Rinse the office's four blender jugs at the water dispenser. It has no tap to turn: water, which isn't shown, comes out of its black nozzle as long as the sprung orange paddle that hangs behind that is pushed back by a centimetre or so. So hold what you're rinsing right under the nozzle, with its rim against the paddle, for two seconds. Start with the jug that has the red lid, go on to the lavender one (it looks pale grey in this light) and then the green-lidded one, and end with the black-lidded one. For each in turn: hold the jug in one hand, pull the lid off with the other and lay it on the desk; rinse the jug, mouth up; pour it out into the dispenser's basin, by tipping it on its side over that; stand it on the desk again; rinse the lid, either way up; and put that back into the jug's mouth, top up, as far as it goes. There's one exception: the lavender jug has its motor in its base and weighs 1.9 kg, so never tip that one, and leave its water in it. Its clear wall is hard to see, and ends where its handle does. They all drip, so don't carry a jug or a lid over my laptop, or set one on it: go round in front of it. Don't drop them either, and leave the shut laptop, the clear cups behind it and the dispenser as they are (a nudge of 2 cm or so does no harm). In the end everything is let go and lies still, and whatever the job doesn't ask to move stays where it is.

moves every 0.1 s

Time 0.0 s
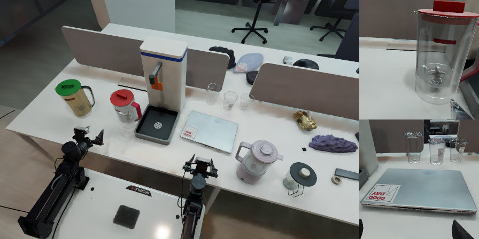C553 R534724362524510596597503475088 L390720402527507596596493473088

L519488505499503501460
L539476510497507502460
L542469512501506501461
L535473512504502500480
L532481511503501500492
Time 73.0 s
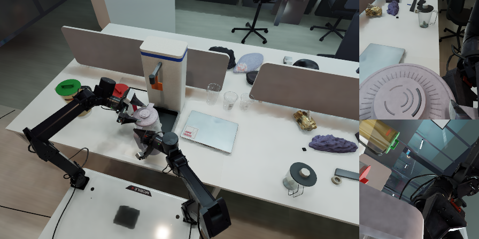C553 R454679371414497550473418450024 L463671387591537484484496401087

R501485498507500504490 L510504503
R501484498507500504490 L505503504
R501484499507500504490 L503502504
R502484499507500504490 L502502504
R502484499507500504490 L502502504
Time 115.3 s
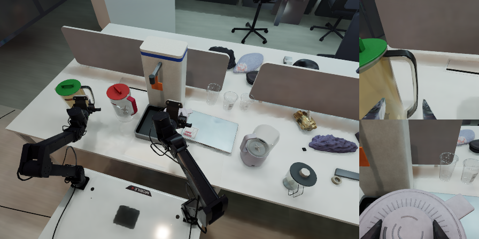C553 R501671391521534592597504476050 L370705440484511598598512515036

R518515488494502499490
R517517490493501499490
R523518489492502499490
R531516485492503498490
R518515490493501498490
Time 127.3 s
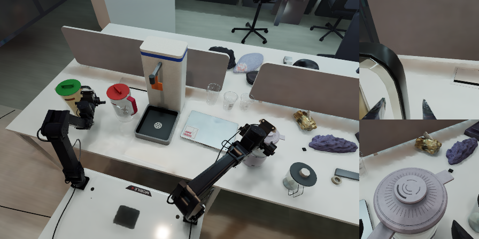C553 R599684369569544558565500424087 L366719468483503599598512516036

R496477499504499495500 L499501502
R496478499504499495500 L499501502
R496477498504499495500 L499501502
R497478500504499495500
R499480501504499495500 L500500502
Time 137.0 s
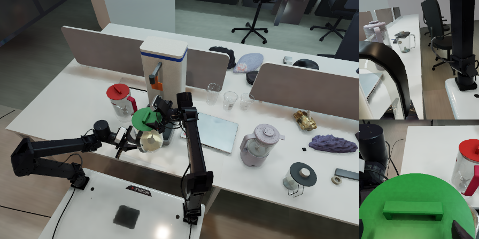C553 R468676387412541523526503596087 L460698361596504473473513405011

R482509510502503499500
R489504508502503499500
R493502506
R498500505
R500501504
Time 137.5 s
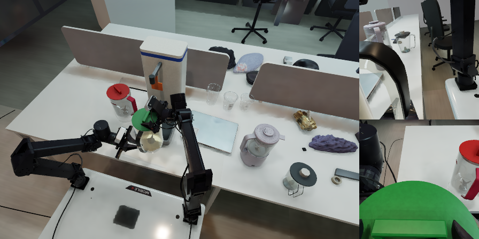C553 R463677388412541524527502596087 L460698361596504473473513405011

R501501503
R501501503
R501501503501501499460
R501501503501501499460
R501501502501501500460
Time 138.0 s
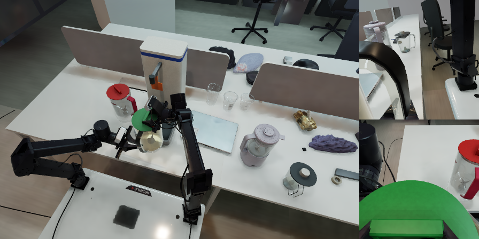C553 R463678389412541525528502596064 L460698361596504473473512404011

R500501502501501500460
R500500501501501500460
R501499501501501499460
R501489500
R501479500
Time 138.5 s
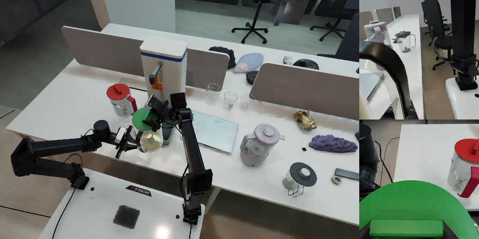C553 R464676390414542527530501595064 L460698361596504474473513405011

R506474495499500501490
R513476492498502501490
R524484488498504501490
R532489485499506502490
R534491482500506502490
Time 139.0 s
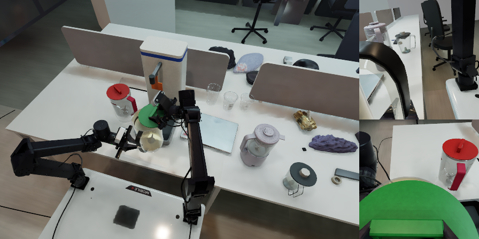C553 R475668387417543535539501592064 L460698361596504473473513405011

R520493486500503502490
R520496488499503502490
R526497487499504502490
R534496484500507502490
R519495486500503503490
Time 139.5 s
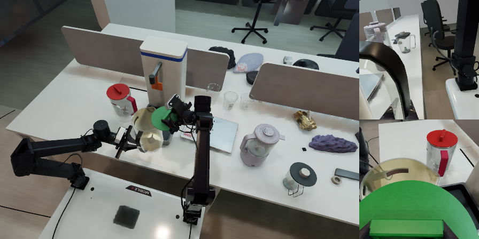C553 R489666382422544545550500587064 L460698361596504473473513405011

R518502488500504503490
R524509489500506503490
R532511489501509502490
R517504491501504502490
R509512495501504502490
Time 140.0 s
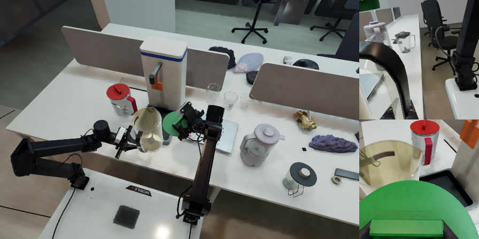C553 R501672378429544554561500580064 L460698361596504473473513405011

R508524497501505503490
R513530499502508503490
R509517501502506502490
R504518503502505501490
R500526505502505501490
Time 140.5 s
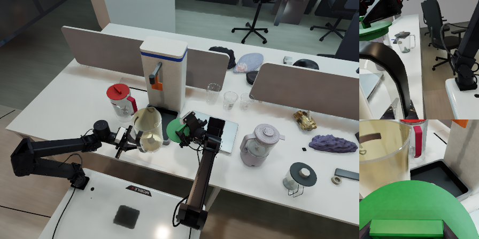C553 R505685378434543562569500573064 L460698361596504473473513405011

R500535506501506501490
R501520505502504501490
R500519506502504501490
R498525506502504501490
R497535507501505501490
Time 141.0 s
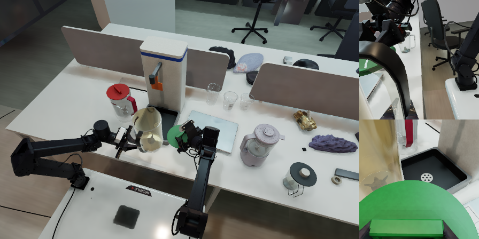C553 R505700379440544567575501567064 L460698361596504473473513405011

R498520506502504501490
R499519506503504501490
R499524505503505501490
R499535505501506501490
R500520505502504501490
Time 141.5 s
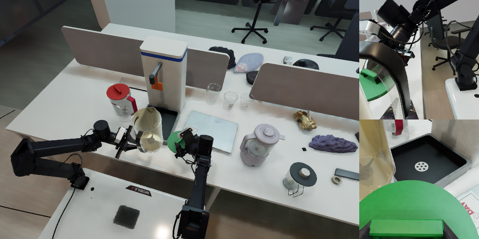C553 R505715380446545571580501560064 L460698361596504473473513405011

R501518505503504501490
R501524504503505501490
R502535502502506501490
R502521503502504501490
R504519503503505501490
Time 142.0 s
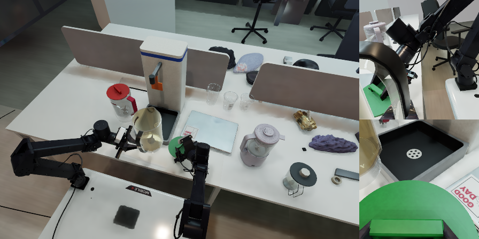C553 R506729381452544576585500553064 L460698361596504473473513405011

R505523502503506501490
R506534499502507501490
R504520501503505501490
R505518501504505500490
R506522501504505500490
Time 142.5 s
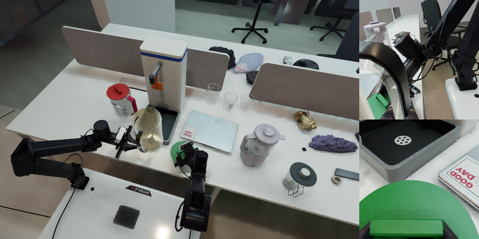C553 R508743379460544580589500545064 L460698361596504473473513405011

R507528499502506501490
R504521501503503501490 L508498514500493500490
R502516504504501500490 L515497527500486499490
R500509503504500500490 L514495527501486499490
R500504503504500500490 L513492530502484498490
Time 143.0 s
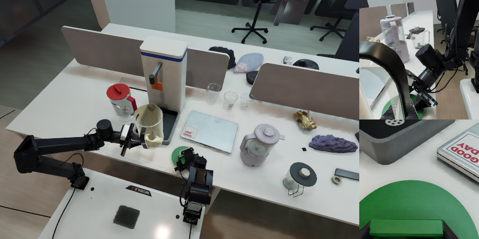C553 R510754379463543582591500541064 L464699368599506486485511402011

R500503502 L515490532502484497490
R499504500 L513492528501486497490
R499504499 L513491531501484497490
R500504498 L515490533501483497490
R501504498 L512490528502486497490
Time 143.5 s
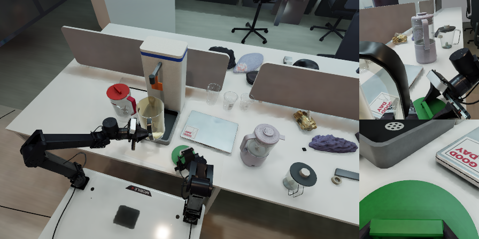C553 R510754380462540583591499542064 L471698381600505508508512401011

R500504498498500500525 L511490531502485497490
R500503497498500500525 L514490534502483498490
R500503497498500500521 L512490528501485497490
R499500499499500500505 L510490531502485497490
L511490532501486497490
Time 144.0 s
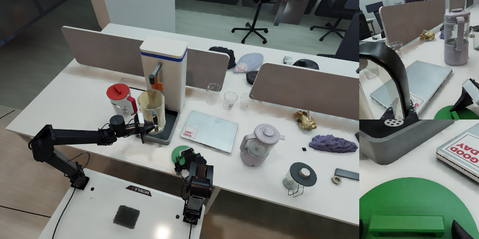C553 R510755379463542583591500541087 L477698394595506529528512405011

L509490526502489497490
L505490523502492497490
L504491520502495498490
L504491519502496498490
L502492514501497498490
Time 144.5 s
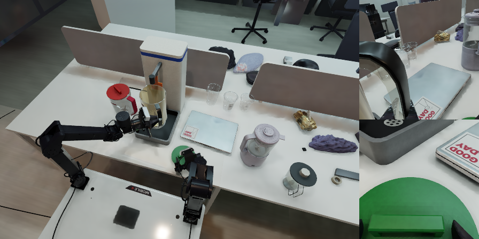C553 R510755379463542583591500541087 L481696403593505538537513408011

L501493512
L501494511
L501494510
L501494511
L501495511
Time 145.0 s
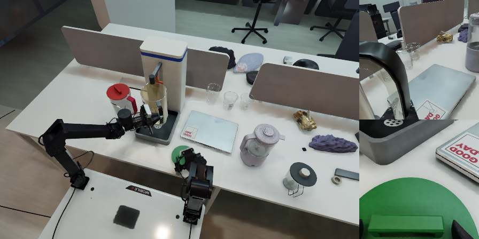C553 R510755379463542583591500541087 L482696407592504538537512408011

L500495510
L500495508
L499495506
L499496504
L498496503
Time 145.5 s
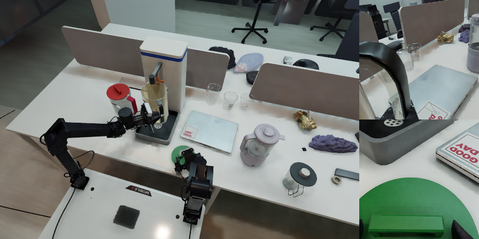C553 R510755379463542583591500541087 L483696409592504538537512408011

L498496503
L498496503
L498496503
L498496503
L499496503
L499496502
L499497502
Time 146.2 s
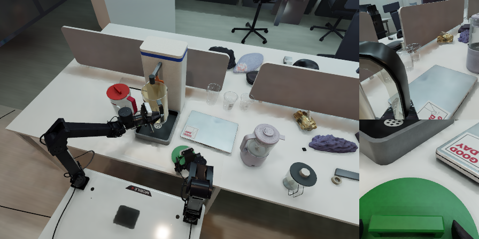C553 R510755379463542583591500541087 L483696409592504538537512408011

L499497502
L499497502
L499497502
L499498502
L499498501
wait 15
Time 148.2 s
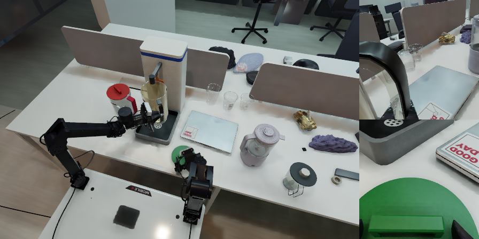C553 R510755379463542583591500541087 L483695409592504539538512408011

L497500487
L493500474499500500490
L494495477493496497490
L497492485488495495490
L499493494481494494490
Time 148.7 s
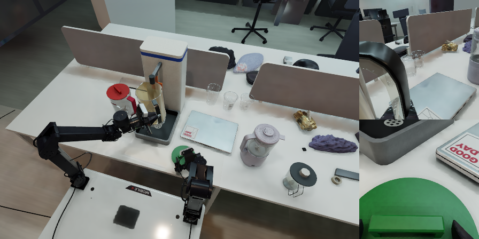C553 R510755379463542583591500541087 L479689404589499545546505411011

L501497496478495494490
L504497496476497493490
L504495495476498492490
L504494495476500492490
L504495495476501491490
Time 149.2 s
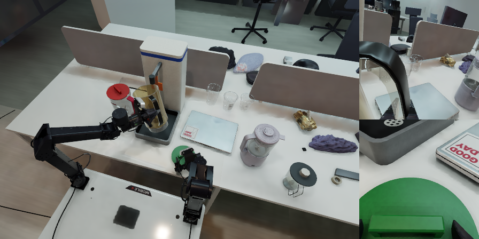C553 R510755379463542583591500541087 L479680404585499553551472419011

L503497497476501491490
L503499497475502491490
L503500498475503491490
L502500499475503490490
L501502500475503490490
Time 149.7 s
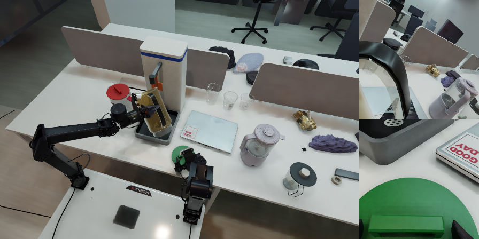C553 R510755379463542583591500541087 L478674405584500554544441433011

L501503501475504490490
L500505502475504489490
L500506502475505489490
L499508504475505489490
L498509505475505488490
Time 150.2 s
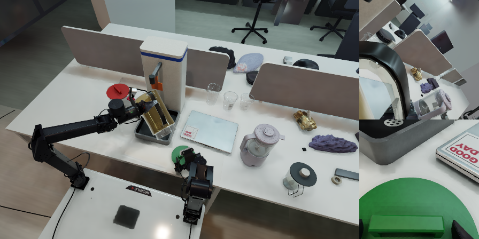C553 R510755379463542583591500541087 L475672410584500554531417453011

L498512506475505488490
L497513507474505488490
L497516508474505488490
L497520509474505488490
L497524510474505488490
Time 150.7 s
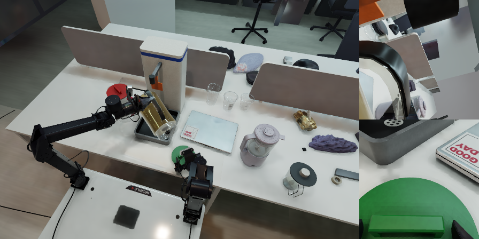C553 R510755379463542583591500541087 L471673416585499553512403478011

L498526510476505489490
L500525507479505492490
L501522504482505494490
L502521502484504495490
L503521501485504495490
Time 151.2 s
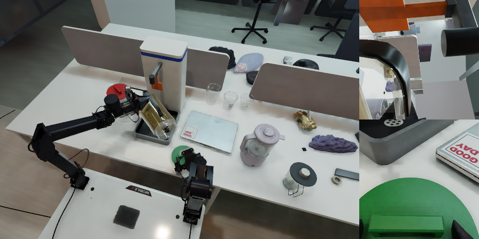C553 R510755379463542583591500541087 L468677421585497552501400493011

L504522501485504496490
L503521501485505497490
L502521501485504497490
L502521501486504497490
L504520499488503498490
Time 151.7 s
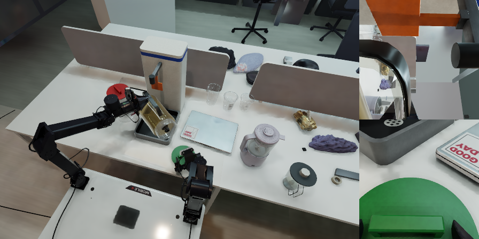C553 R510755379463542583591500541087 L466679423586497552496400501011

L506518497489504499490
L506516497490503500490
L506516497490503500490
L505516497490503500490
L505516497490503500490
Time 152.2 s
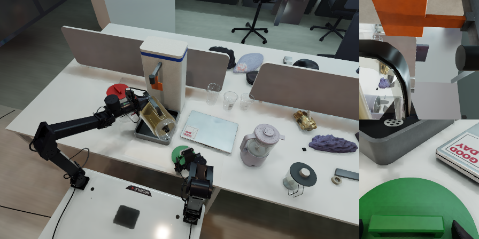C553 R510755379463542583591500541087 L467680423586498551495400504011

L504514497492503500490
L503511498494502501490
L502506498497501501490
L501502499
hold
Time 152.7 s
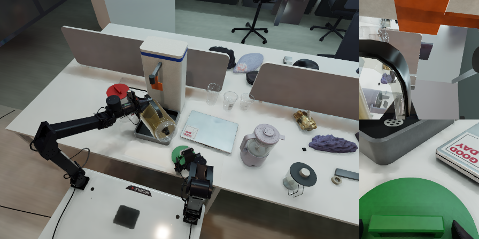C553 R510755379463542583591500541087 L468684422587502550496401510011

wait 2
L501499499
L501498498501500501490
L504492493507500504490
L507487488513499507490
L509481483518499510490
L508480483520499511490
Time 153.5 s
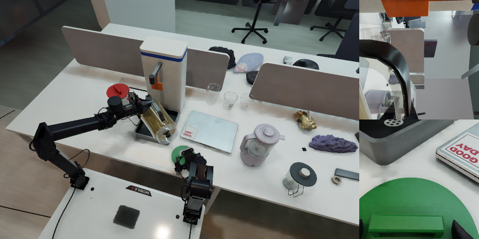C553 R510755379463542583591500541087 L471681417587503549505400497011

L507483484520498512490
L507487485521498512490
L507490485521498512490
L506490486522498512490
L505491486522498512490
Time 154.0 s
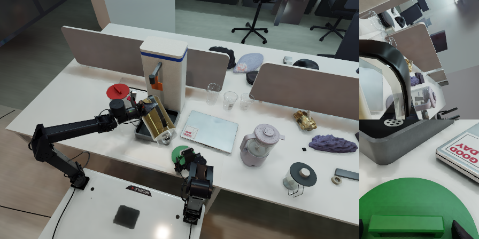C553 R510755379463542583591500541087 L476678409586505550523407470011

L504492487522498512490
L504494488522498512490
L503497488522499512490
L501501488522499512490
L501503488523499513490
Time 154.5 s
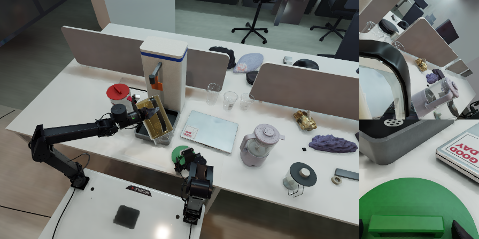C553 R510755379463542583591500541087 L478679403586506551538425446011

L499503486523499511490
L497502484524500510490
L494503480524503509490
L492503477524505508490
L490505472523507507490
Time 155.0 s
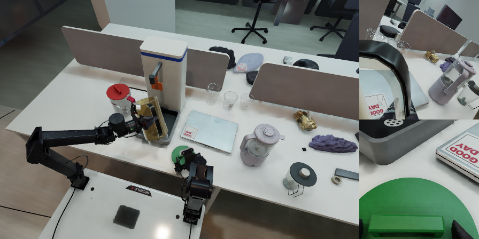C553 R510755379463542583591500541087 L476685393587505548544449426011

L489505467523509506490
L489506464523511505490
L488506465522512504490
L492502476518509503490
L492503475517509502490
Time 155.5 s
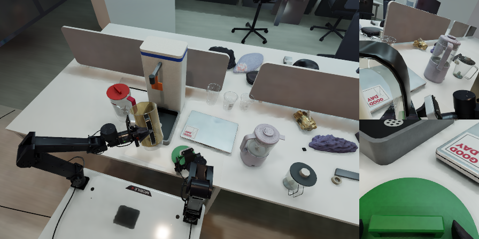C553 R510755379463542583591500541087 L471690379594502534533470410011

L490506471519509502490
L491506474517508502490
L491508474517509503490
L489510472519510502490
L491509475518509502490
